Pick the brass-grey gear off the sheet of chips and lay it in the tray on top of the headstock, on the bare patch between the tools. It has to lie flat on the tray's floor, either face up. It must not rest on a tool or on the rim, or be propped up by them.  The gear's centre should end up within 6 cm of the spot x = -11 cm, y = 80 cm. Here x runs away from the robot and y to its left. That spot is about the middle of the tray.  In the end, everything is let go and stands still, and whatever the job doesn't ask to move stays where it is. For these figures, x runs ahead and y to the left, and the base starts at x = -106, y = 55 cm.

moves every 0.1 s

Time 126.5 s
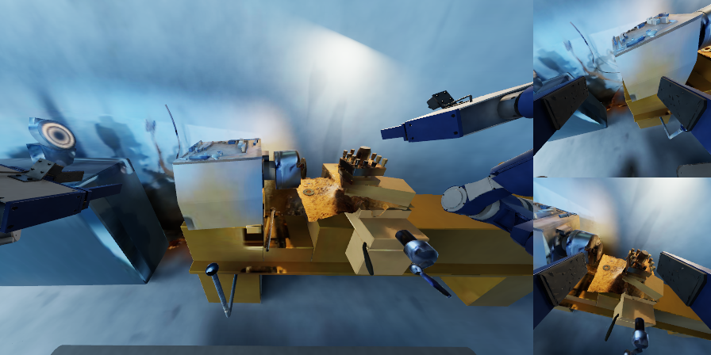C528 R585518351500534594595470511086e606550311 L391546329498539592594531488086e345555292 E500528

L501500500499500501500e500499500 B500500498
R502499501 L502501501498501503500e500496500
R502499501 L505502503496503506500e501493500
L508503505494504509500e502488500
L511504506492504512500e503483500
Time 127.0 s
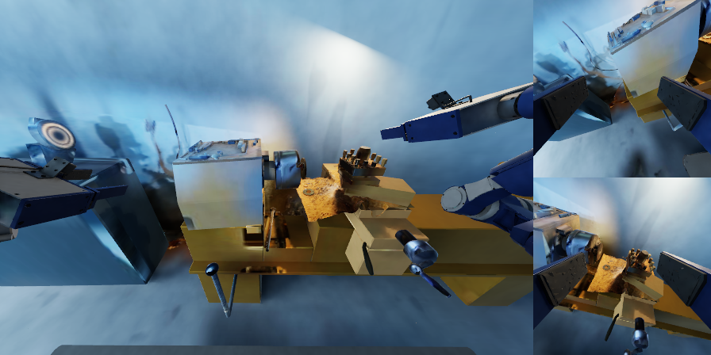C528 R585519351500534594595470511086e606550311 L394548331497546589590541482086e346551292 E500528

L512505507490505514500e505478500
L512506508488505515500e505477499
L511507507487505516500e506474498
L509506507486506516500e507472497
L507506507485506516500e508470495
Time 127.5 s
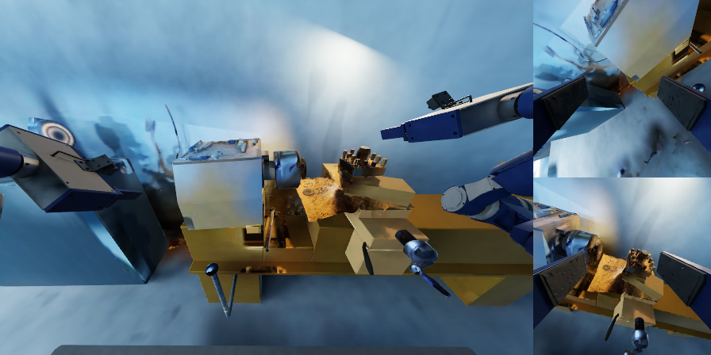C528 R585519351500534594595470511086e606550311 L400551335491562578573557463086e350539292 E500528

L505506507484504515500e509468493
L502504506484503514500e510466491
L499502506484503513500e511466489
L496499506485501510500e511466487
L492496506486500508500e511466484
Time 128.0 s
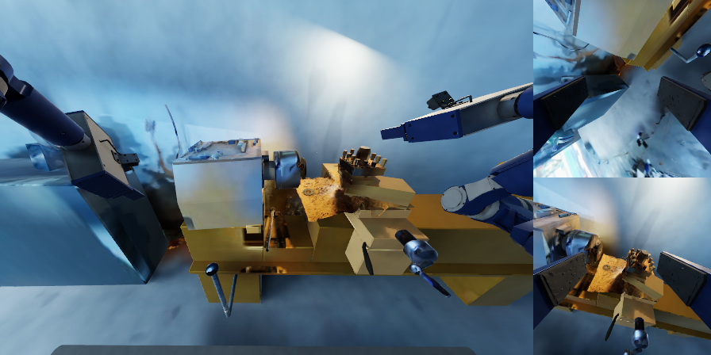C528 R585519351500534594595470511086e606550311 L401553339476579557554559441086e356521287 E500528

L489493507487499506500e512467482
L487491507488497504500e512469481
L484487508491496501500e512471480
L482482508494496499500e511473478
L480479508496496498500e511475477
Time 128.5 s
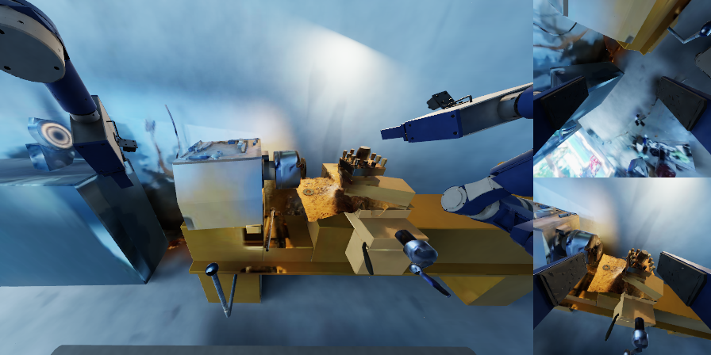C528 R585519351500534594595470511086e606550311 L392546344468587538554549432086e363503276 E500528

L478476507498496497500e511476477
L478474507500496496500e510479477
L476472506502495495500e510482478
L477472505503496495500e509484479
L477472504504496496500e508486481
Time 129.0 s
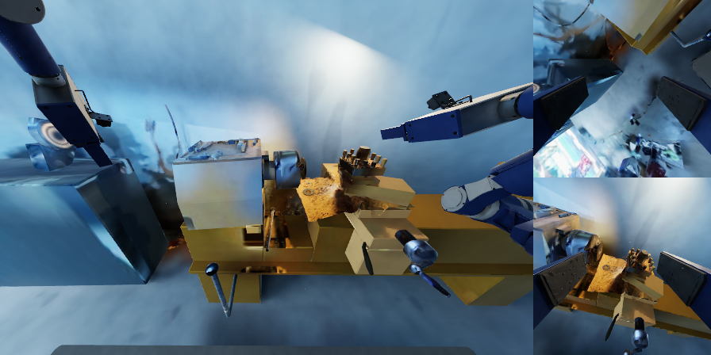C528 R585519351500534594595470511086e606550311 L379532348471588537562547437086e369493265 E500528

L478474503505497497500e506489483
L481477501505498497500e504492485
L485481500504498497500e504494488
L489486500503498498500e503496492
L494492500e501498495
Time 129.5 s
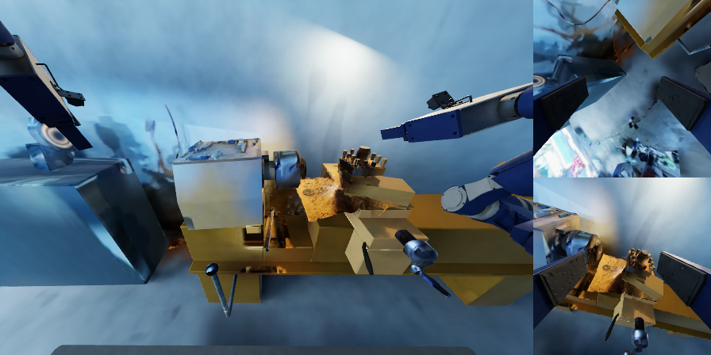C528 R585519351500534594595470511086e606550311 L371523349472587541566549443086e371489259 E500528

L499497500e499499497
hold
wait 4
B504498495
B509497491
B514495487
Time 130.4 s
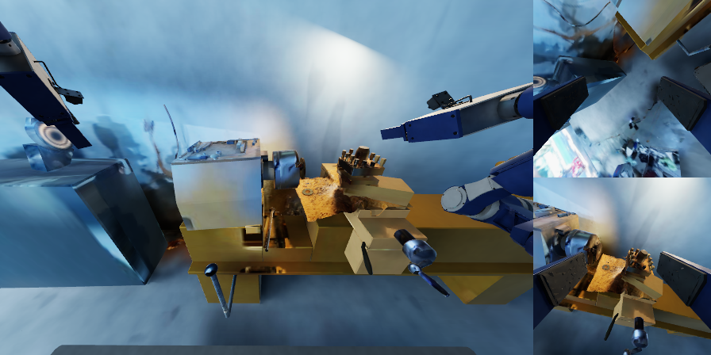C528 R585519351500534594595470511086e607550311 L371522350472587542566549443086e372489259 E500528

B517493485
B518493484
B518492483
B518492483
B518492483
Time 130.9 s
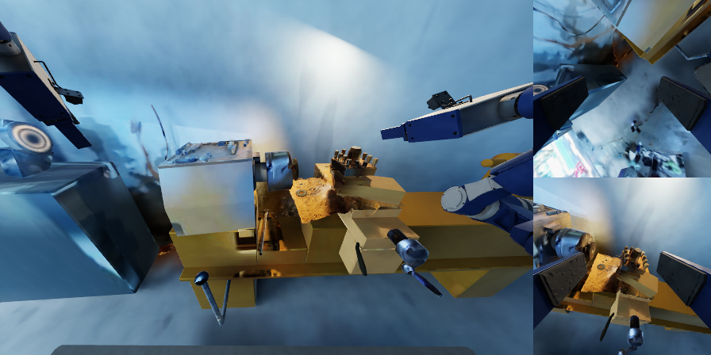C528 R588518352500534594595470511086e610550312 L374521350472587542566549443086e375488260 E500528

B518492484
B518493484
B518493484
B518493484
B518493484
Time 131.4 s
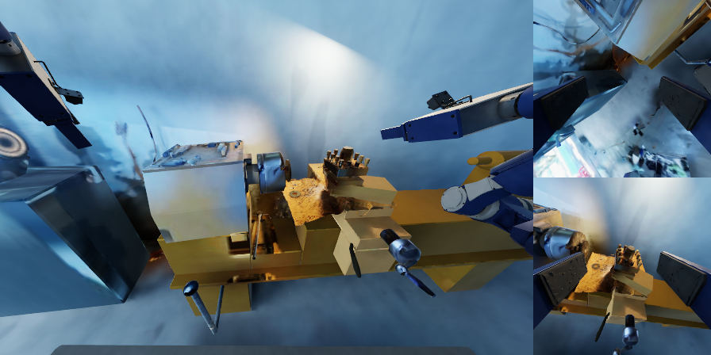C528 R588514357500534594595470511086e609546317 L374518354472587542566549443086e375484264 E500528

B518492484
B518492484
B518492483
B518493483
B518493483
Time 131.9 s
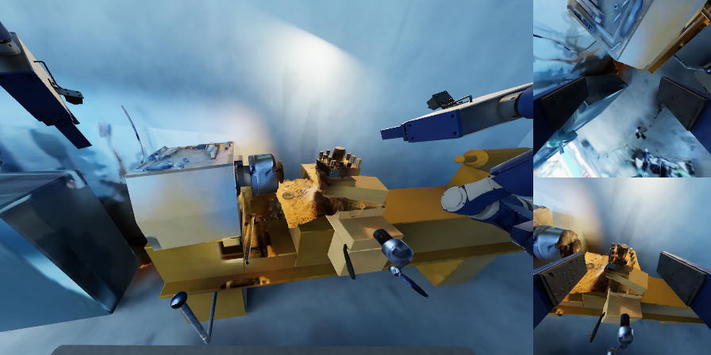C528 R592519354501534594595470510086e613550314 L377522353472587542566549443086e378489263 E500528

B518493484
B518493484
B518492484
B518492484
B518492483
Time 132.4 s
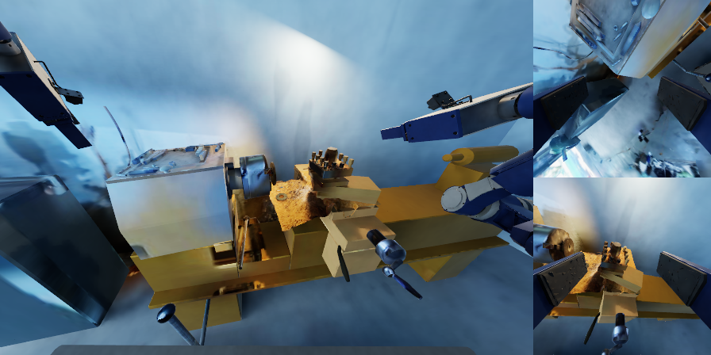C528 R590519355500534594595470511086e612551315 L376523352472587542566549443086e377490262 E500528

B518493484
B518493483
B518493483
B518493483
B518493483
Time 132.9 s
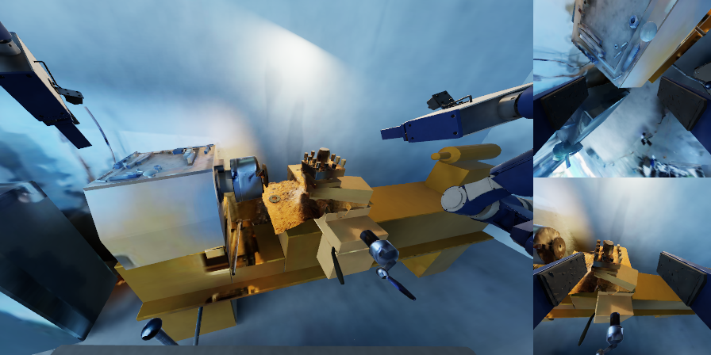C529 R593519356500534594595470511086e615551316 L379522353472587542566549443086e381489262 E500528

B518493484
B518492484
B518492484
B518492484
B518493484
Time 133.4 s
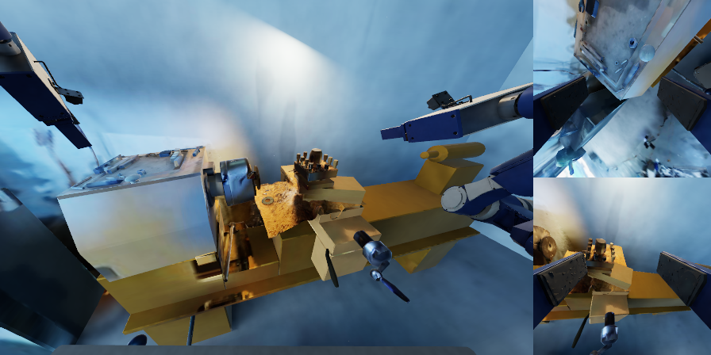C529 R589514351500534594595470511086e611546311 L375518348472587542566549443086e377485258 E500528

B518493483
B518493483
B518493484
B518493484
B518493484
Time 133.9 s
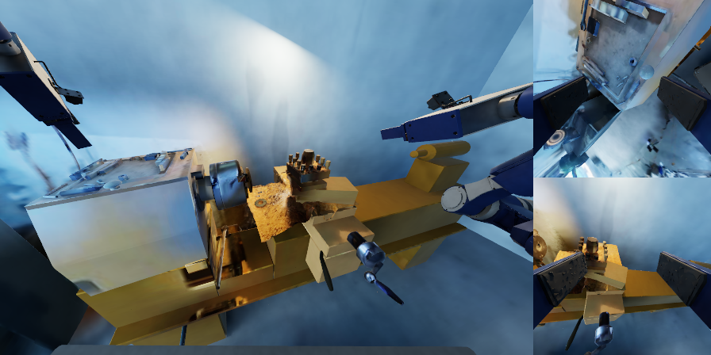C528 R590519354500534594595470511086e611550314 L376522351472587542566549443086e377489261 E500528

B518493484
B518493484
B518493483
B519493484
B519493484
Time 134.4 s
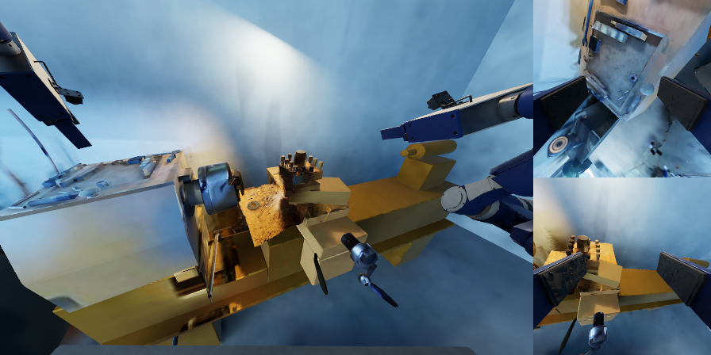C528 R589519354499534594595470512086e611550314 L375522349472587541567549443086e377489259 E500528

B519493483
B518493484
B518493483
B518493483
B518493484
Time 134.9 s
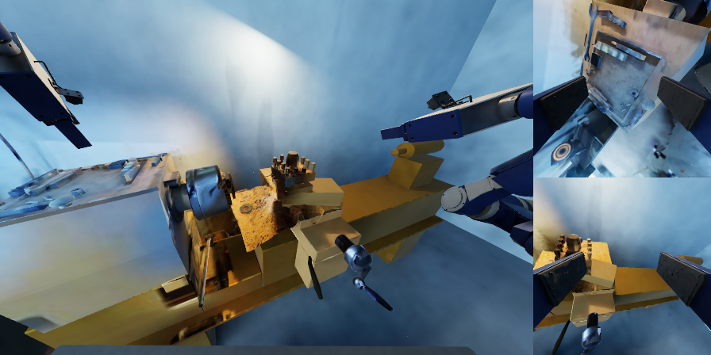C528 R589523351499534594595470512086e611554312 L375526346472587541567549444086e378493256 E500528

B518493484
B518493484
B518493484
B518493484
B518493484
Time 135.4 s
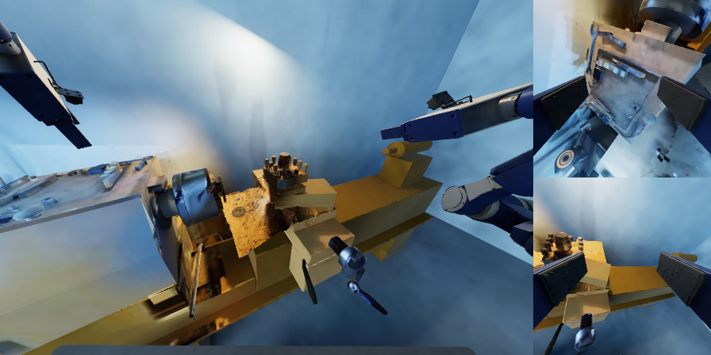C528 R592518349500534594595470511086e614549309 L378521346472587542566549443086e379488256 E500528

B518493483
B518493483
B518493483
B519493484
B519493484
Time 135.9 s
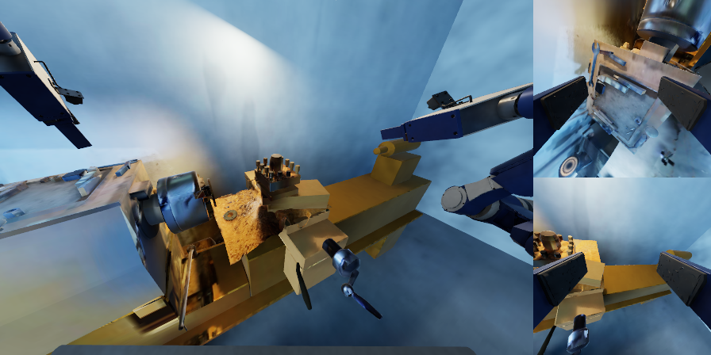C528 R589519354499534594595470512086e611550314 L375522350472587541567549443086e377489259 E500528

B519493484
B518493484
B518493483
B518493483
B518493483
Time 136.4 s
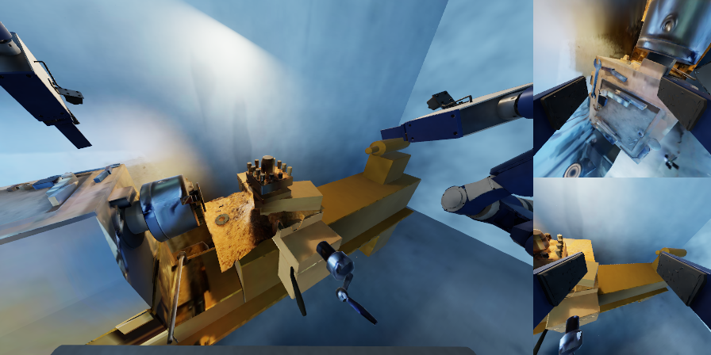C529 R589520357500534594595470511086e611552317 L375523355472587542566549443086e376490264 E500528

B518493484
B518493484
B518493484
B518493484
B519493484
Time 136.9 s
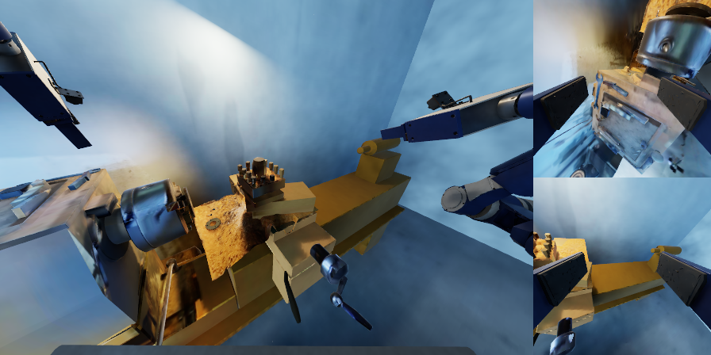C528 R589520356500534594595470511086e610552316 L375523353472587542566549443086e376490262 E500528

B519493484
B518493483
B518493483
B518493483
B518493484
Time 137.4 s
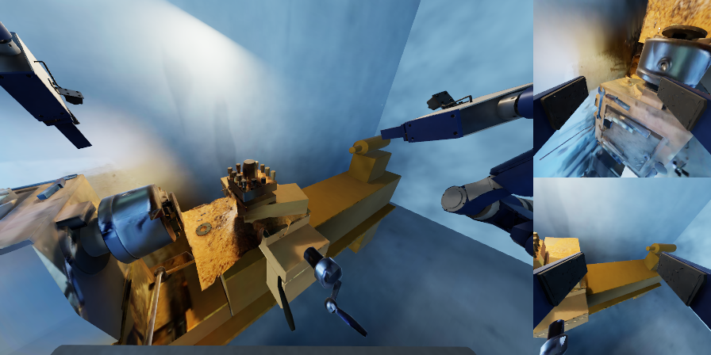C529 R590519352500534594595470511086e611550313 L375522350472587542566549443086e377489260 E500528

B518493484
B518494484
B518494484
B518494484
B519493484
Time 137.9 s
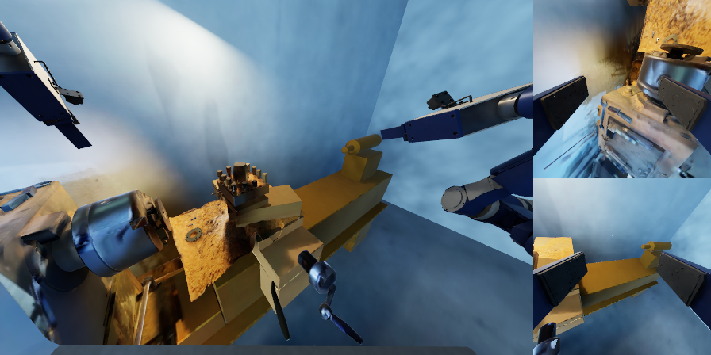C528 R590520354500534594595470511086e612551314 L376523352472587542566549443086e377490262 E500528

B519493484
B519493483
B518493483
B518493483
B518493483
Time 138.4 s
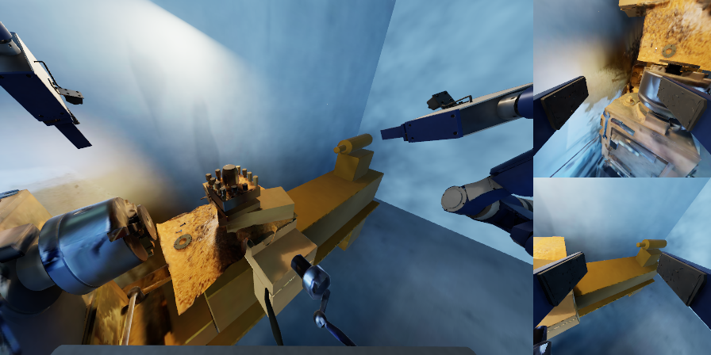C528 R589519354500534594595470511086e611551314 L375523351472587542566549443086e377490261 E500528

B518494484
B518494484
B514496489
B509497493
B505499496
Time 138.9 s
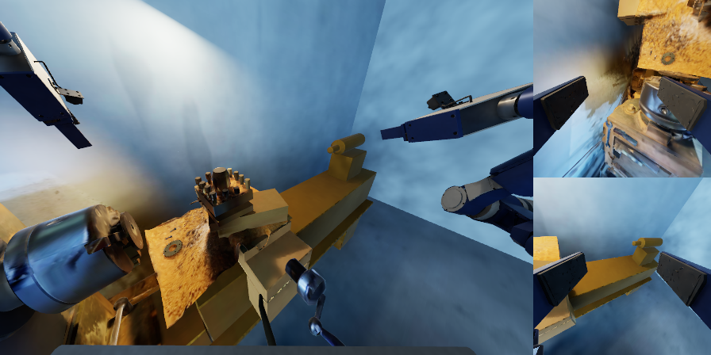C528 R588522353499534594595470512086e610554314 L374526349472587541567549443086e376493259 E500528

hold
hold
hold
L502508505499501500500e499501503
L509531517496503499500e503503514
L518561531491506498500e508507529
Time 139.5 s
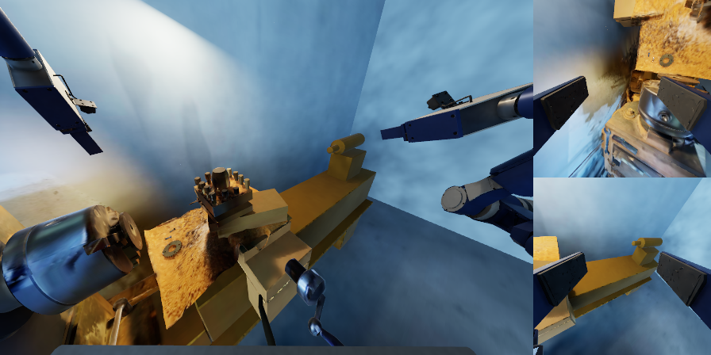C528 R588522353499534594595470512086e610554314 L376535354475589539565545439086e376494263 E500528

L524590537486508497500e513513543
L528614534483507495500e516520551
L529630524483506493500e517527554
L527637509483505493500e517533553
L523635494483503494500e518538550
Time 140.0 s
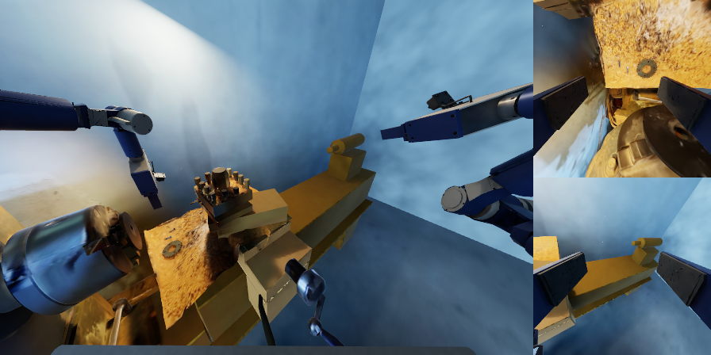C528 R588522353499534594595470512086e610554314 L391599366488598513560517422086e384507288 E500528

L518625482485500494500e517540544
L513605474488499495500e514537534
L507577475491499497500e510530524
L503545484495499498500e506519514
L501517494e502507505
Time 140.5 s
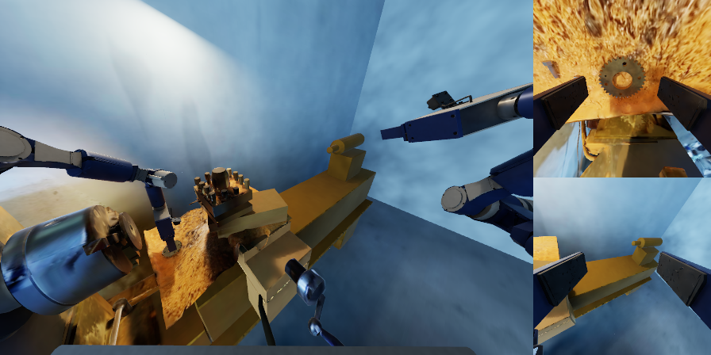C528 R588522353499534594595470512086e610554314 L396641356495600496562500421086e390522303 E500528

L501503499
hold
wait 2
L498505498500500501500
L496511496501499502500
L497508497
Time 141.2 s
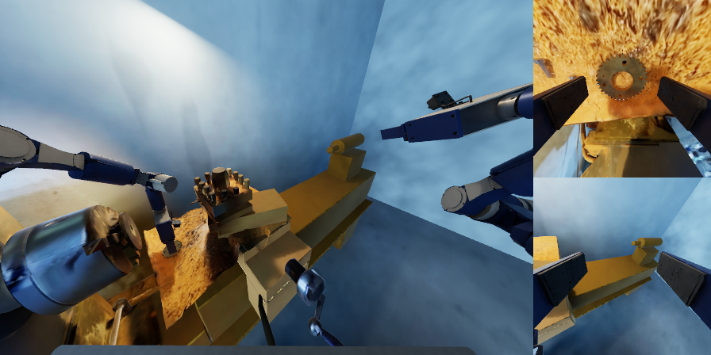C528 R588522353499534594595470512086e610554314 L395644355494600497562501422086e391522304 E500528

L498508499e489506501
L498512499501500501500e488508502
L497512499
L499510499
L499509500
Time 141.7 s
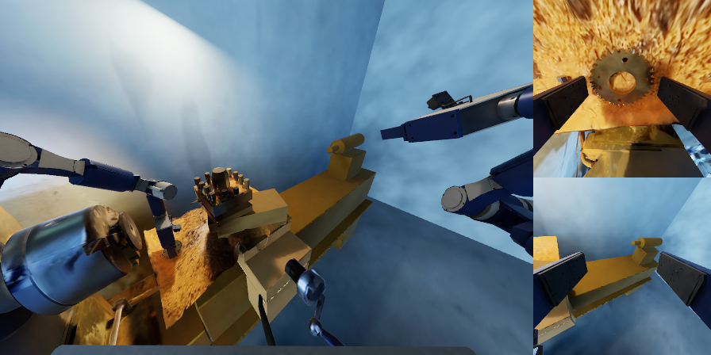C528 R588522353499534594595470512086e610554314 L394649355493600498562503422086e388525304 E500528

L499508500
L500506500
L500504500
L499502500500500500474
L500501500500500500474
